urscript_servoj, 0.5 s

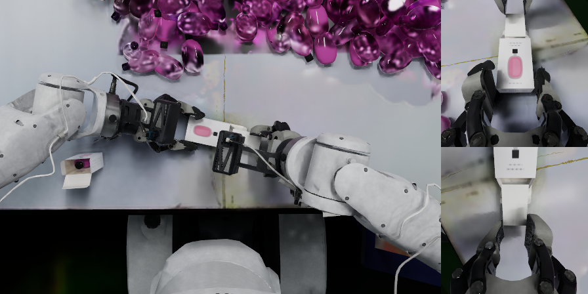R joints -72 -48 39 -122 -57 -20 72, 238 -67 34, 7 38 -92, 98 -20 -1, 30. L joints 44 -47 -4 -79 79 -40 32, 265 54 26, -19 -90 -40, -98 21 0, 51. Camera 328 -5 863, -12 1 -99, -1 -100 -1
servoj([-1.2630, -0.8435, 0.6829, -2.1218, -0.9906, -0.3513, 1.2642]) # right
rq_move(191) # right
servoj([0.7655, -0.8189, -0.0717, -1.3716, 1.3828, -0.6986, 0.5566]) # left
rq_move(147) # left

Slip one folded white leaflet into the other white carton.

servoj([-1.2179, -0.8773, 0.6359, -2.0989, -0.9886, -0.3220, 1.2764]) # right
rq_move(196) # right
rq_move(155) # left
